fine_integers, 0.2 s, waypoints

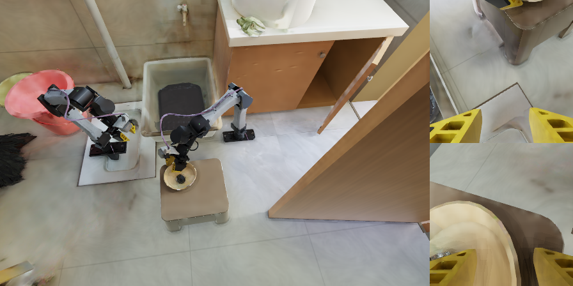R -272 -7 240, -52 59 -61, 84 47 -27, 46. L -129 165 324, -31 -55 -77, -87 49 0, 39. Camera -695 -140 1164, 50 -8 -86, -12 -99 2
-27173,-652,24047,-12594,-18579,-2752,4560,-12919,16543,32419,12673,-21686,4521,3900

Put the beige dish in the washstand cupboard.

-27003,-625,23939,-12730,-18541,-2719,4454,-12922,16537,32424,12685,-21690,4518,3976
